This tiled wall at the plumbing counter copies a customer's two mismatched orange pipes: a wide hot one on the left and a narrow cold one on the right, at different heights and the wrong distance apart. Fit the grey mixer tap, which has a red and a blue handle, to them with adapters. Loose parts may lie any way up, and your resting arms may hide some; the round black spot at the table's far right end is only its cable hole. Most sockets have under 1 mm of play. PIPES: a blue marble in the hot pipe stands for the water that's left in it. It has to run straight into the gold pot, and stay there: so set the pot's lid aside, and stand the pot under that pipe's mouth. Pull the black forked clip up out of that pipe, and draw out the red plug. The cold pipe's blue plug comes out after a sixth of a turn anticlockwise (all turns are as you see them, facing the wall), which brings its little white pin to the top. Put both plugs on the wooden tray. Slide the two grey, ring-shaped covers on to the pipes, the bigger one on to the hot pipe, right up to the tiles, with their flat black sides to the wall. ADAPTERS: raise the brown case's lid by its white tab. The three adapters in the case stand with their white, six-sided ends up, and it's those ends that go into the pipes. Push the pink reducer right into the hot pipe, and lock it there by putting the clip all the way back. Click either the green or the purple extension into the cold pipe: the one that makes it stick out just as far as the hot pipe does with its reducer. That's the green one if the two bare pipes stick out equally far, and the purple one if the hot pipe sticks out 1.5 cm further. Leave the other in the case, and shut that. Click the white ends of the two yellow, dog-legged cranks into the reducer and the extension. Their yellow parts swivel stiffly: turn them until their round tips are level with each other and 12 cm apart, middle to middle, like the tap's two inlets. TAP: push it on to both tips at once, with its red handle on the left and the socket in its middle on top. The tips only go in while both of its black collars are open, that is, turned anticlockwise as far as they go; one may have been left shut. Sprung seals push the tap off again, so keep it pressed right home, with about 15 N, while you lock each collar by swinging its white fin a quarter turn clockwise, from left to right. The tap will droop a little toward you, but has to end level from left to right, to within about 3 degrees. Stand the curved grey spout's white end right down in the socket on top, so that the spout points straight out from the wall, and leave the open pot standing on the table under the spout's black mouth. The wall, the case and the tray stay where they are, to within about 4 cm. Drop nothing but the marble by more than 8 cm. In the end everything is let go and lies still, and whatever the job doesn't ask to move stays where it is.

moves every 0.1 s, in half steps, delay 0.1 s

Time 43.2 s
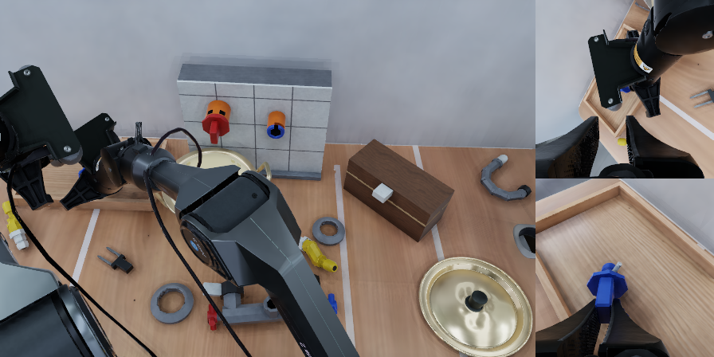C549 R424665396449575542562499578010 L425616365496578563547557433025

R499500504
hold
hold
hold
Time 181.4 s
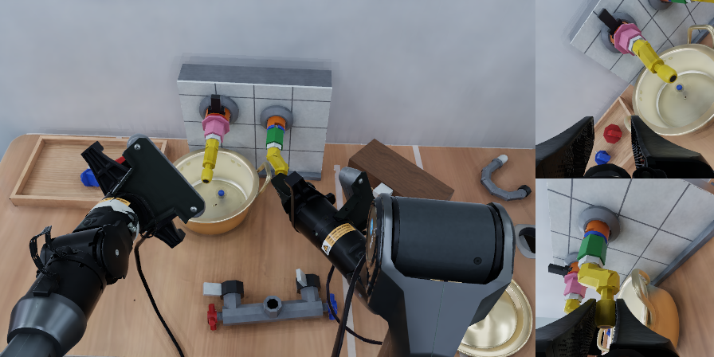C549 R508646374446516583534594504017 L462627364505545589562568462033

R507496501496502462490
R507496501496500456490
R508496503496500456490
R508496503496500456490
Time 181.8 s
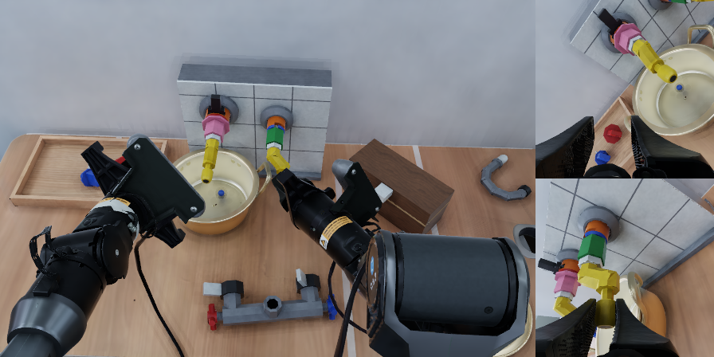C549 R509645374451528583552585502017 L462627364505545589562568462033

R506496503498500460490
R506498503498500463490
R506498503498500466490
R506498503497500469490
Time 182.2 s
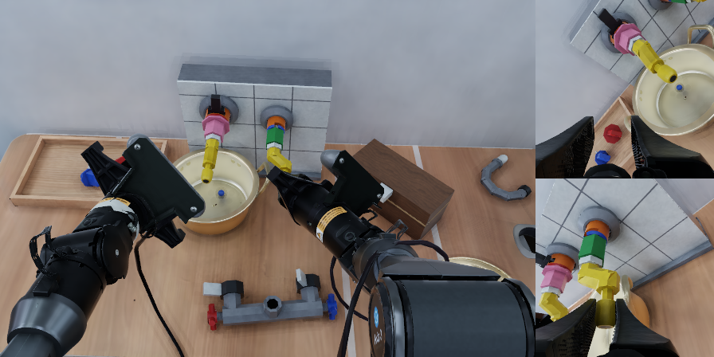C549 R511643374457537582567574501017 L462627364505545589562568462033

R504498501497500477490
R503500503499500484490
R503500503499500490490
R503500503500498492490
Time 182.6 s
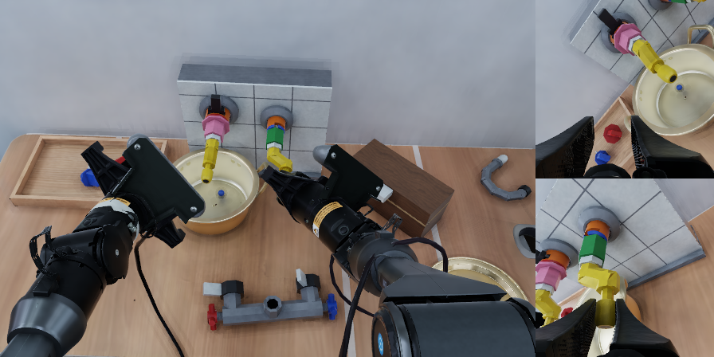C549 R511643374460541582572570500017 L462627364505545589562568462033

R503502503499498493490
R503500503499500493490
R500500503499498493490
R503500503499500493490
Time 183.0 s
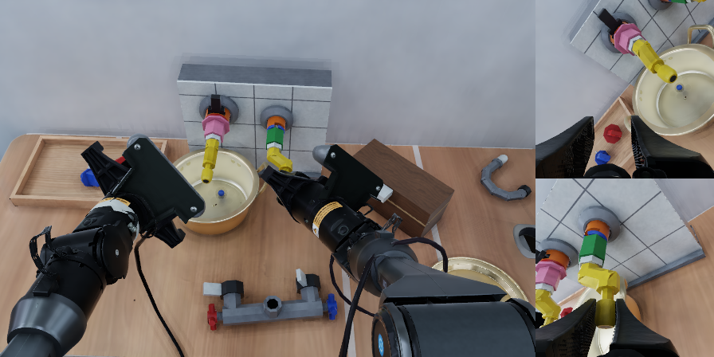C549 R511643374460541582572569500017 L462627364505545589562568462033

R503498503500500497520 L477504505479488487500
R500496503500502500520 L457508511458476474500
R500496503501500499515 L442510507444464466500
R499496501 L436518498438460460500
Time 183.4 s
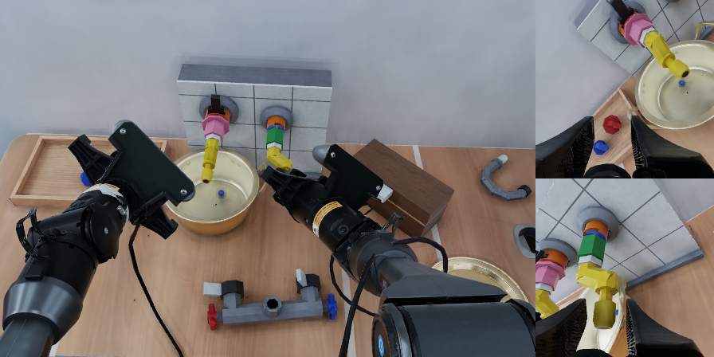C549 R511643374461542582573569500036 L456625366501558582573555460033

R512482477504502499500 L429520485437456461500
R523470452504502496500 L427520477437456464500
R527468451512506480500 L452516480456470476500
R526478461516510465500 L478512486476484490500
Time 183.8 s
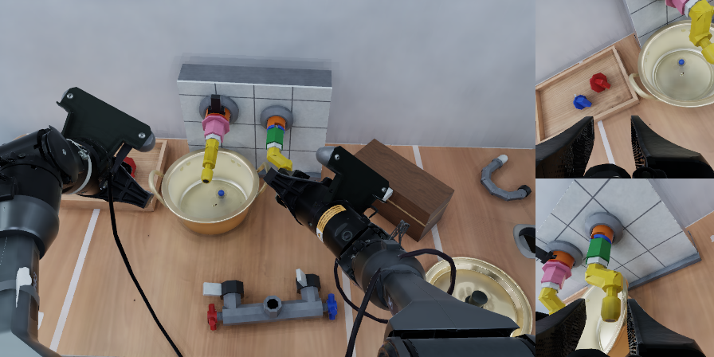C549 R514639369463540584575566502036 L445626365498581559591526467033

R519496462510506456500 L493510493489496497500
R510508456503504458500 L496510499494498500500
R512522444495496455500 L497508500
R519532437489492449500 L499508501
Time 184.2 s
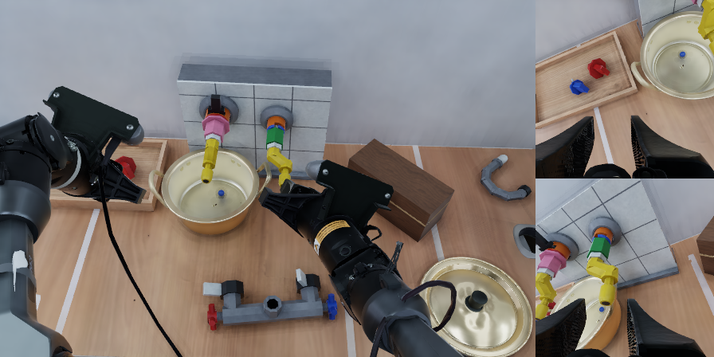C549 R516638363474544586589545504036 L444627364498583556592524468033

R520538429485482448500 L497506500
R513538425484472446500 L497504500
R495536418486460452505
R480534414486450457505
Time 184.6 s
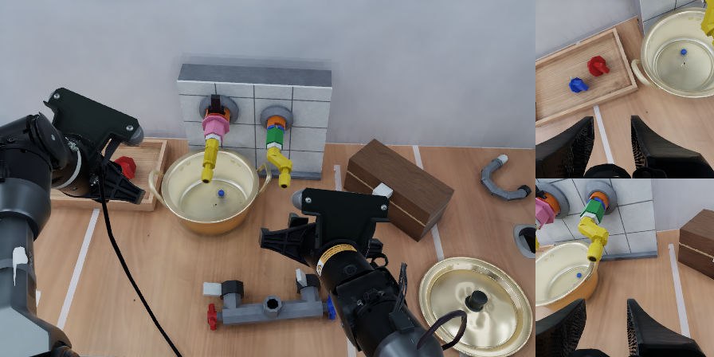C549 R518642352479558579598516514038 L444628364498583555592524468033

R475536423485452467500
R472528443487454479500
R467530443486448480500
R469538446482442479500
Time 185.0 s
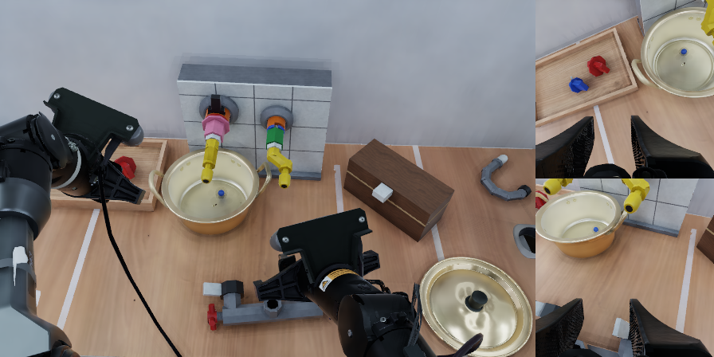C549 R514646342469568566592503540040 L444628364498583555592524468033

R474550447476436476500
R474538456480432483500
R466528463483430491500
R473510476492452500500
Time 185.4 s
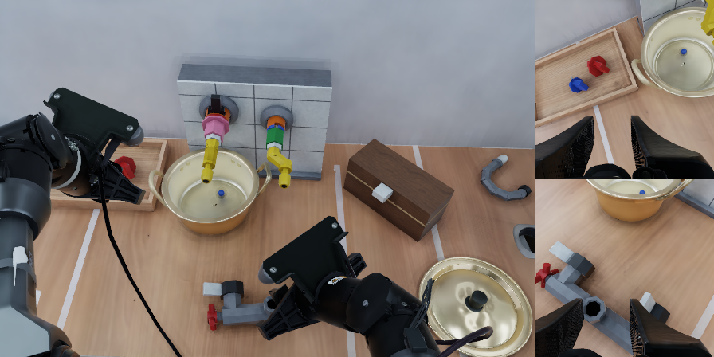C549 R509653336457579543571499571040 L444628364498583555592524468033

R483500489497476503500
R493498496499494504500
R497496500
R499496501
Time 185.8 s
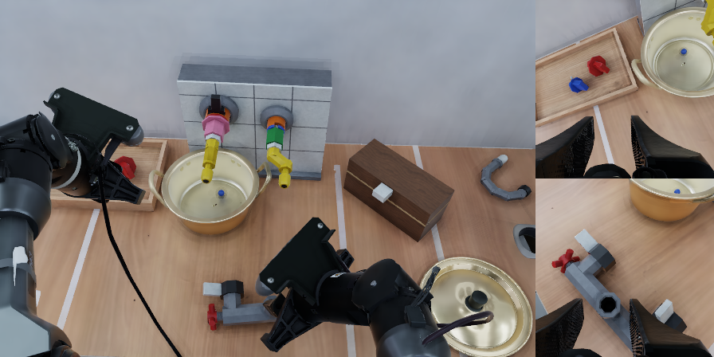C549 R507653335453579539563499578040 L444628364498583555592524468033

hold
hold
hold
hold
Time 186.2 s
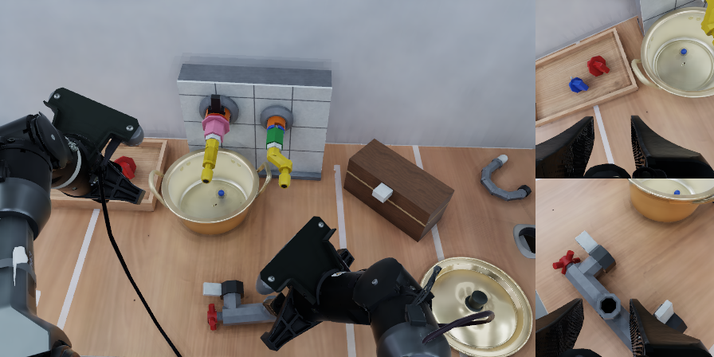C549 R507653335452579538563500578040 L444628364498583555592524468033

hold
hold
R491526503497500500500
R484550504
R484558507
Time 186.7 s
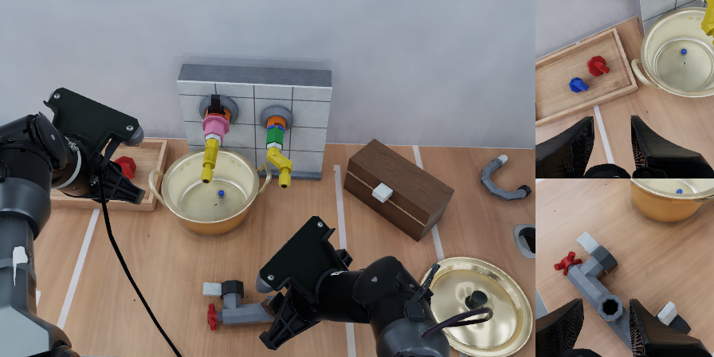C549 R505656335451579536562503578040 L444628364498583555592524468033

R490554507500500497500
R496532504
R500518500
R501512496500498497460
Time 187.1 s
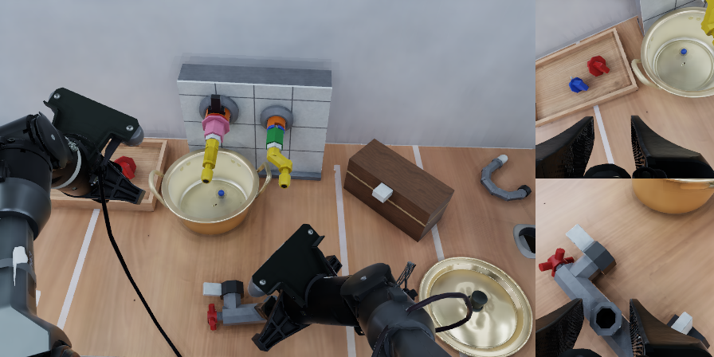C549 R504662337451579536563503577040 L444628364498583555592524468033

R501510493500498497460
R503510492500498497475
R503508492500500497475
R504508493500500497475
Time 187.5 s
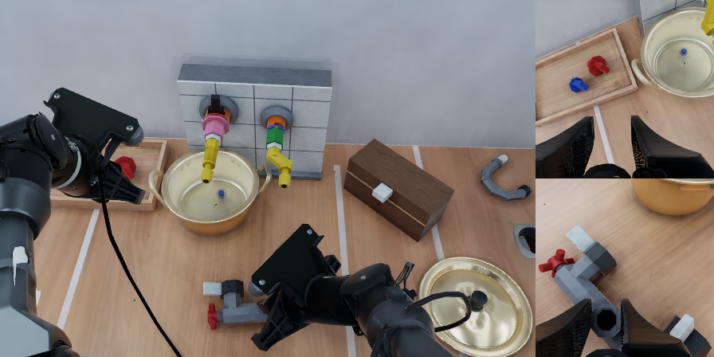C549 R504661337451579537563503578026 L444628364498583555592524468033

R503510492
R502510490
R502510490
R502510490
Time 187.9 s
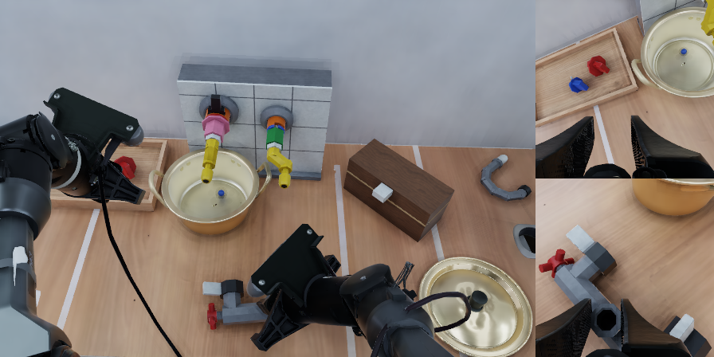C549 R503661337451579537563503578026 L444628364498583555592524468033

R503490492
R503470492
R504452493
R500436500
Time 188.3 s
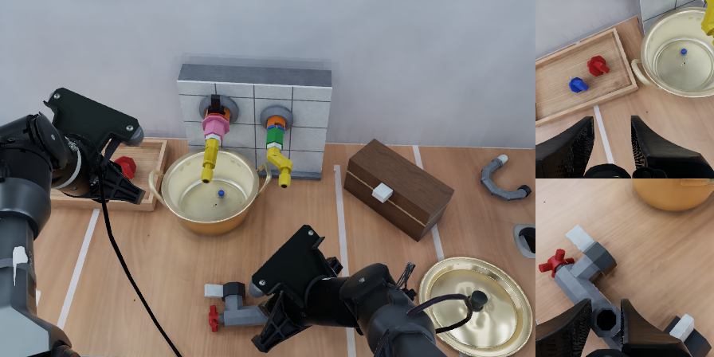C549 R504660335452581535563504577026 L444628364498583555592524468033

R499446507
R499464507
R499478507
R498480510
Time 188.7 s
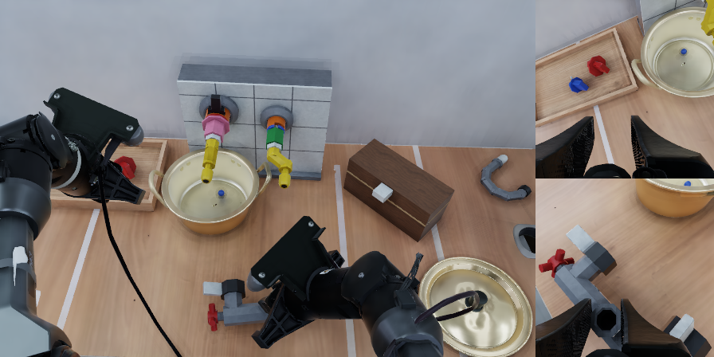C549 R504656335452581533563505578026 L444628364498583555592524468033

R498480510507500501490
R497480511507500501490
R498484510
R500490506
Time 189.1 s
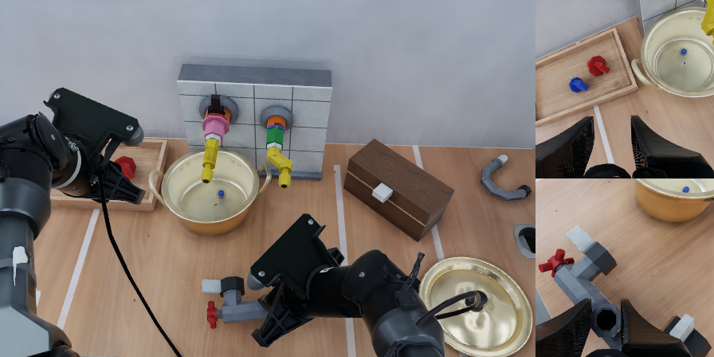C549 R504654336452580535562503578026 L444628364498583555592524468033

R500494503
hold
hold
hold
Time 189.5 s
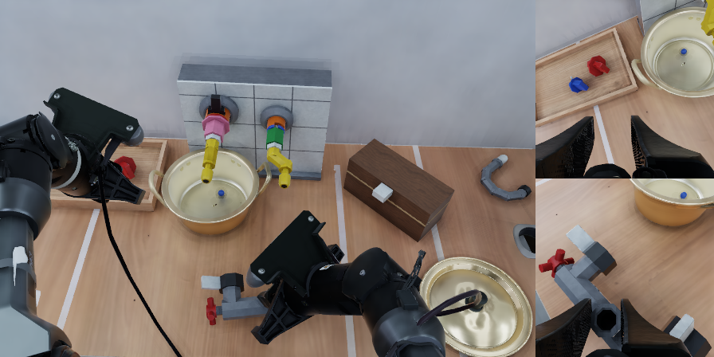C549 R504653336452580536562503578026 L444628364498583555592524468033

hold
R488472531497508500490 L520520500492494477492
R477444562494514500490 L540540500483490455492
R464426583493520501490 L555548502481484435495
R457426587494522503490 L562544506482482428500
R453434583496522504490 L562534509484480426492
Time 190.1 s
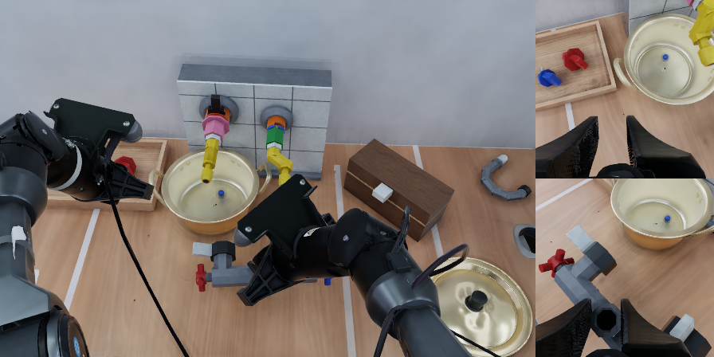C549 R499642347454581537568506573026 L450634365518586548597494475026

R450436583499522507490 L559526512487480426492
R467460575501516504490 L554512517489478426489
R487480566501510501490 L548502523492478426492
R497498542 L541490530496476425485
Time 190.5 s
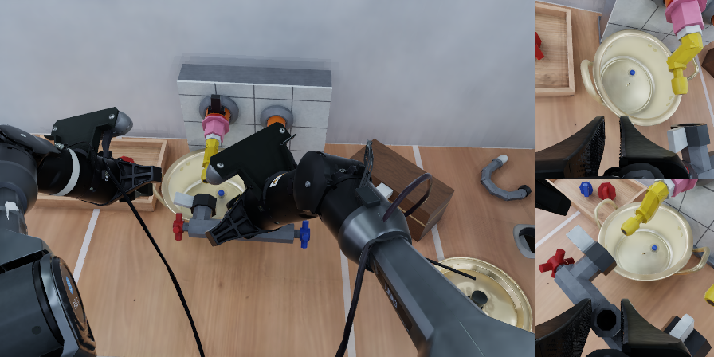C549 R493634358455580540574509567026 L457636368544577547589455489012

R500502525 L534484534499474425488
R500504514 L521486524500482449500
R500502511 L513488513500492472500
R501502510 L507494501500498489500
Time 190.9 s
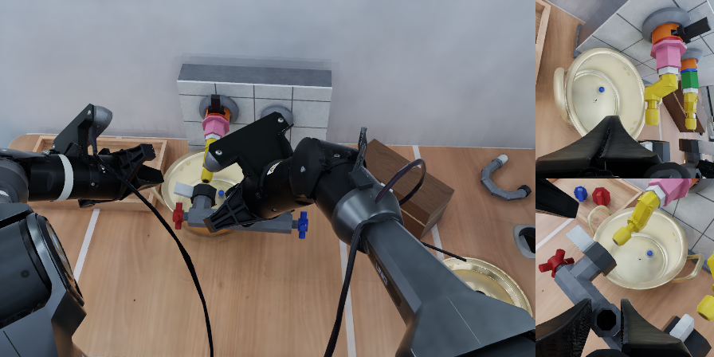C549 R493634360455580540575509566026 L459635373559562552572431500000

R501502510 L506496497500500494500
R500502508 L504496499
R501500507 L504496499
R500500506 L504498499
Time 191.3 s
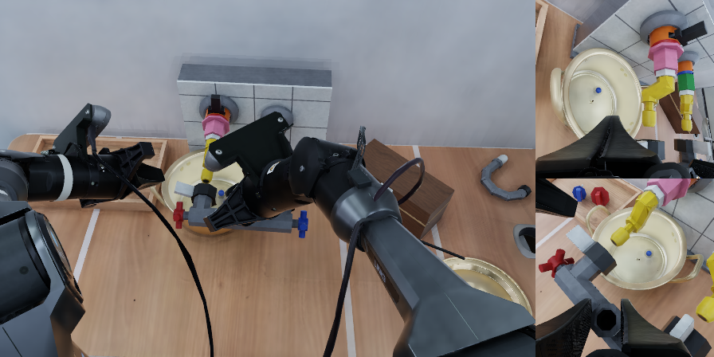C549 R493634360456580540575508566026 L459635373560561552571430500000

L504500499
hold
hold
hold
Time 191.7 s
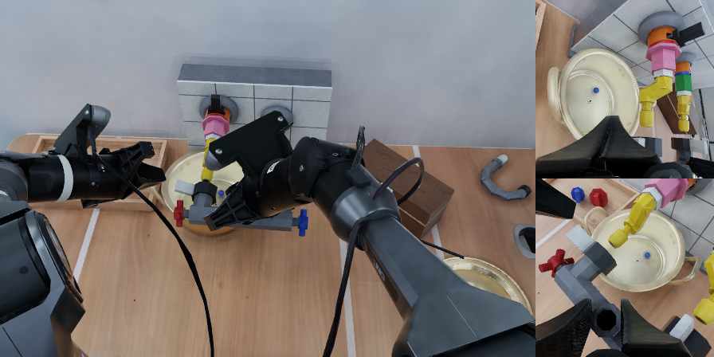C549 R493634361456580541575508566025 L460635373561560552571429500000

hold
R499500504501500499490
R496500510504498499490
R498498516504500499490
R500498520
R500498517
R501500516
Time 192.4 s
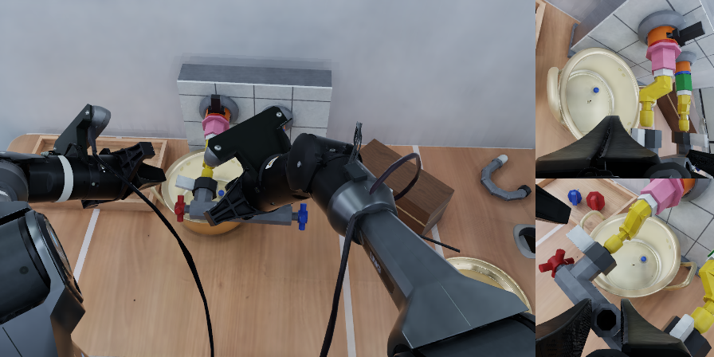C549 R493634364457580542575506566026 L460635373561560552571429500000

R501500516
R501498518
R501498521
R500496523
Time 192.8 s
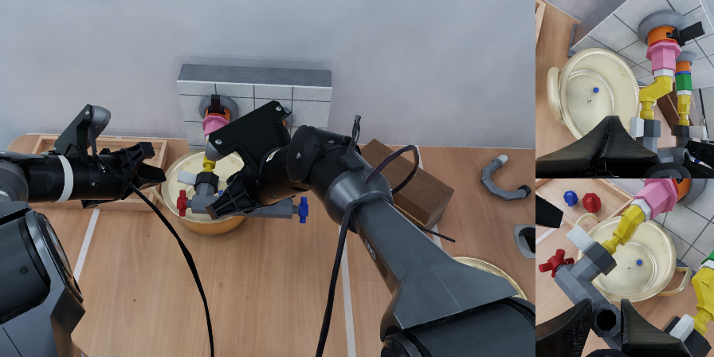C549 R493634367457580542575505567025 L460635373561560552571429500000

R500498523
R501496521500502500490
R503492520503502500490
R503492523
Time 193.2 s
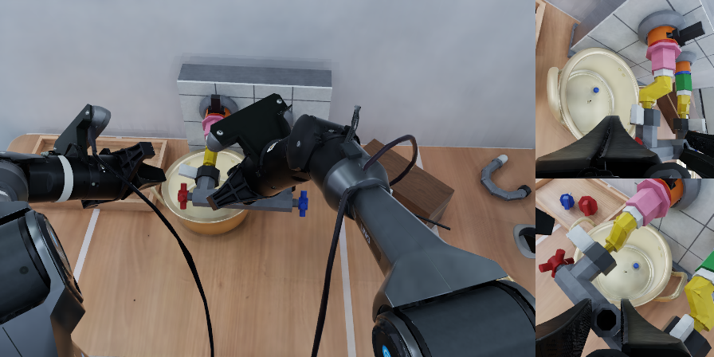C549 R493634369457580541575506566025 L460635373561560552571429500000

R507486527508504500490
R508480531513504502490
R508480531514504500490
R511476537516506502490
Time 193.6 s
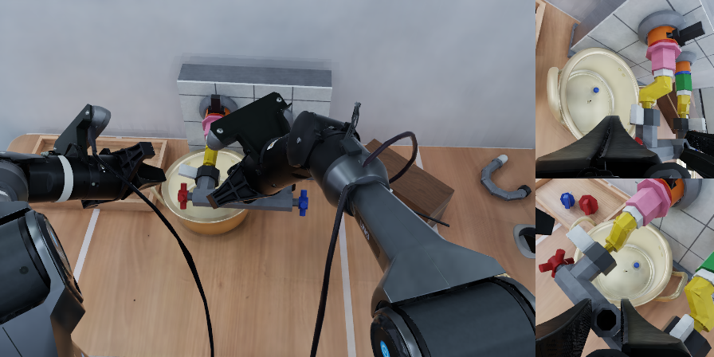C549 R493634369457581540574506567025 L460635373561560552571429500000

R514470543518510502490
R515466547521510502490
R516462551523512503490
R516462551523512503490
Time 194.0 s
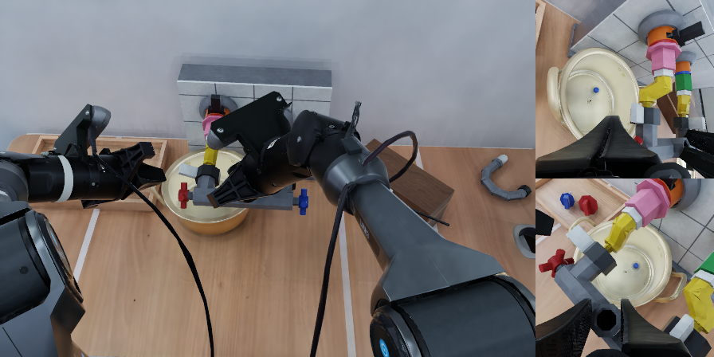C549 R493634370457581541574506567025 L460635373561560552571429500000

R518458555524512502490
R519454560527514502490
R522450562528516503490
R523446567531516503490
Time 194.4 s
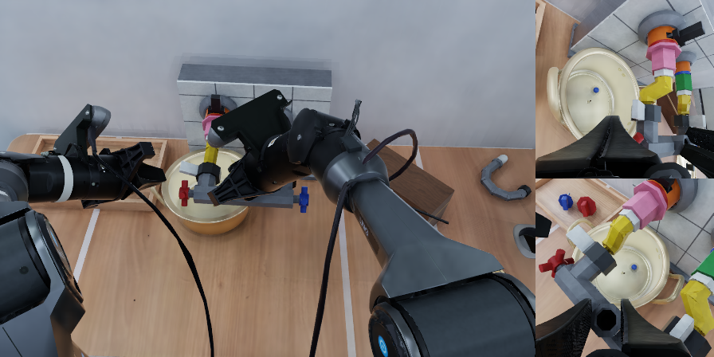C549 R494633371457580541575506566025 L460635373561560552571429500000

R525442571534518503490
R528438574534518503490
R529432578537518503490
R530428582540520503490
R530428582540520503490
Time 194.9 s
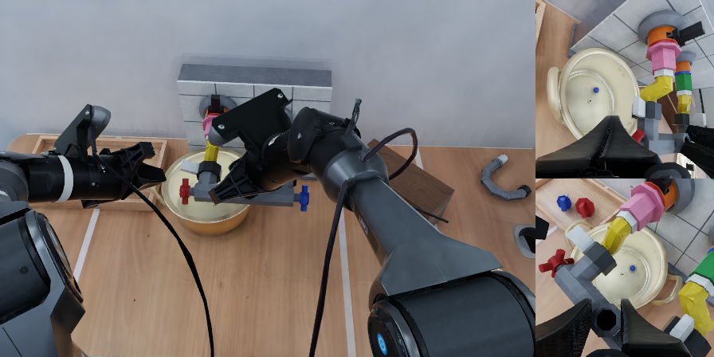C549 R494633371457580542575506566025 L460635373561560552571429500000

R533422588544522505490
R534418592545524506490
R534418592544524505490
R534418592544522505490
R534418592544522505490
R534418592545522503490
R536420591545522503490
R536420591545522503490
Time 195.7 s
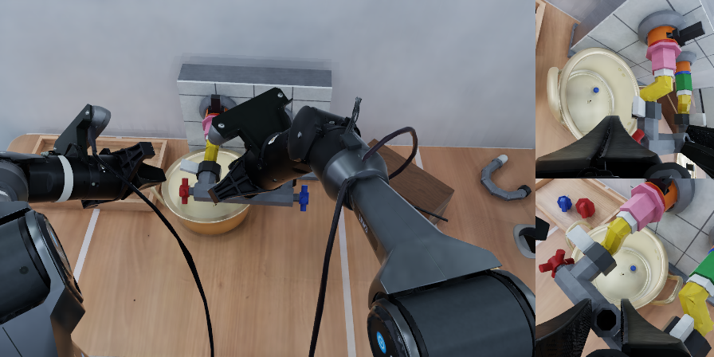C549 R494633371457580541575506566025 L460635373561560552571429500000

R536420591545522503490
R534418592545522503490
R534420592545522503490
R536420591545524503490 L513508507503500497500
R536420591545522503490 L525518517506500497500
R534418592547522505490 L532526527
R534420592547524505490 L534530531
R536420591545522503490 L527528530
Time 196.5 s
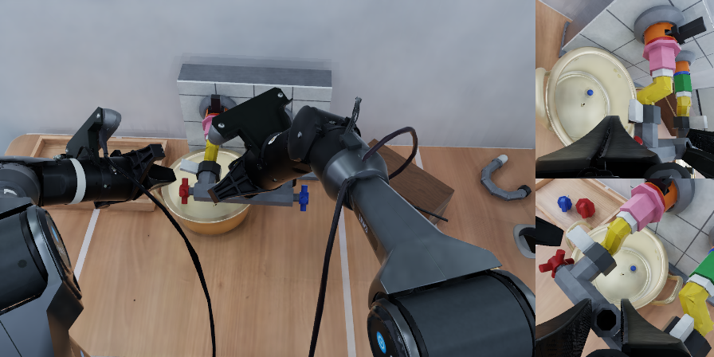C549 R494633371457580541575506566025 L465638376562558553569428498000

R536420591545522503490 L521524524
R536420591545522503490 L510516516
R536420591545522503490 L504510507
R536420591545522503490 L506492503
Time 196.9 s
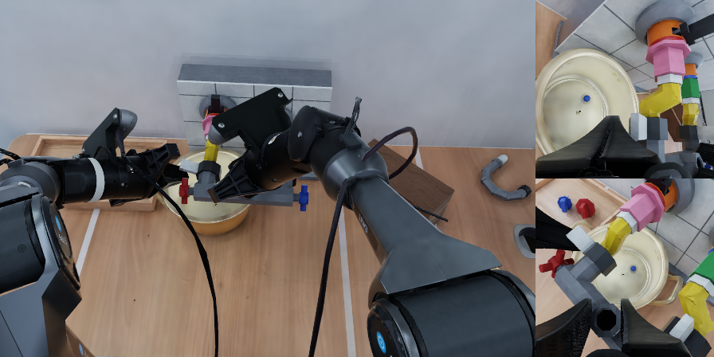C549 R494633371457580541575506566025 L467640378562558554569428498000

R536420591545522503490 L511476500
R536420591545522503490 L514464500
R536420591545522503490 L513454499
R536420591545522503490 L521450499
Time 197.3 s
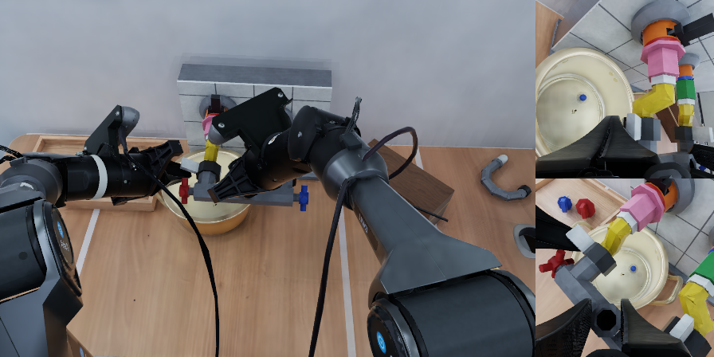C549 R494633371457580541575506566025 L469637378561558553569428500000

R536420591545522503490 L528450497
R536420591545522503490 L533458496
R536420591545522503490 L531468497
R536420591545522503490 L530474499
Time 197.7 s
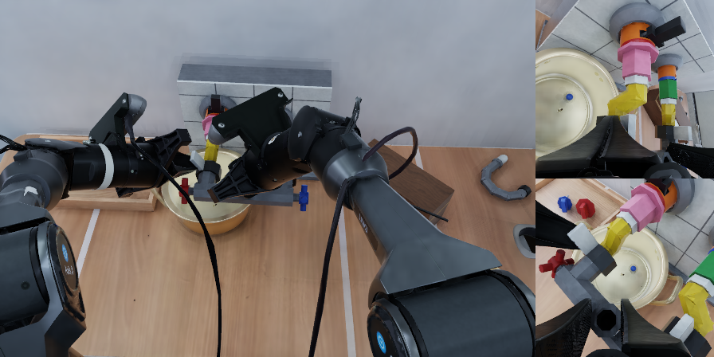C549 R494633371457580541575507566025 L473632377561559553569428500000

R536420591545522503490 L523478500
R536420591545522503490 L521480499
R536420591545522503490 L521484499
R536420591545522503490 L525484497
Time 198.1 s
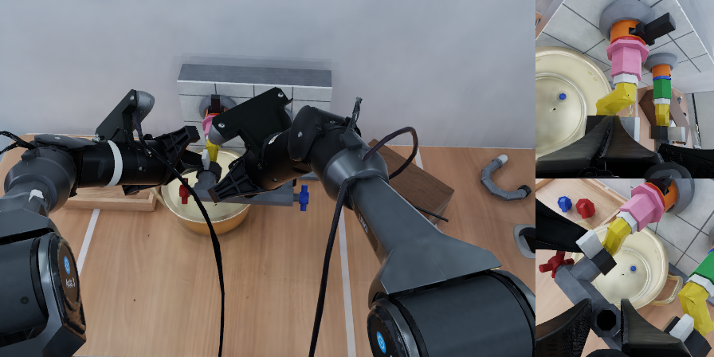C549 R494633371457580541575506566025 L475631378560559554570428500000

R536420591545522503490 L525486497
R536420591545524503490 L527488496
R534420592545524503490 L521490496
R534420592545522503490 L517490497
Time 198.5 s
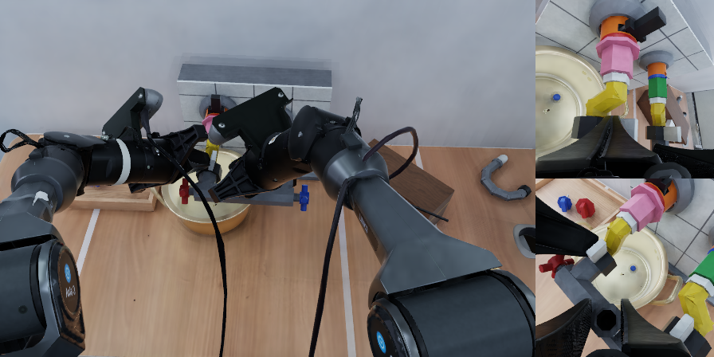C549 R494633371457580541575506566025 L478631378560559554571429499000

R533418591547524505490 L511490497
R533420591545524503490 L511492497
R534420592545524503490 L511492497
R533418591547524505490 L511492497
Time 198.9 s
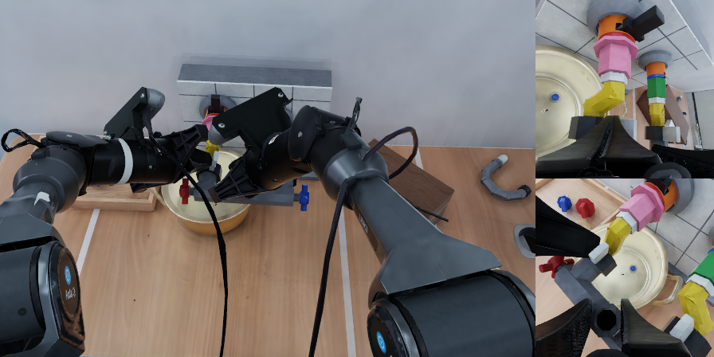C549 R494633371457580541575506566025 L478631378560559554571429499000

R533418591545524506490 L510492496
R534420592545524506490 L507494496
R534420592545522503490 L506496497
R536420591545522503490 L504500499
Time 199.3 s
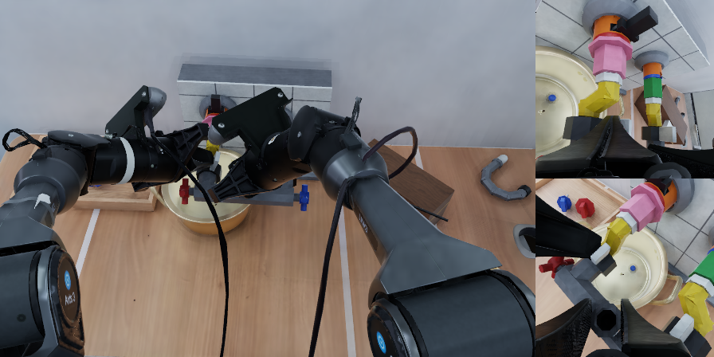C549 R494633371457580541575506566025 L479630378560559554570429499000

R534420592547522505490 L504500499
R534420592545522503490 L503500497
R534420592545522503490
R534420592545524503490
R530430579540520503490
R526442567534518503490
R521452555528514503490
R518462544521512502490
R514472534516508502490
R511482523510506502490
R506492511504504499490 L486490494
R503502500499500499490 L468480490
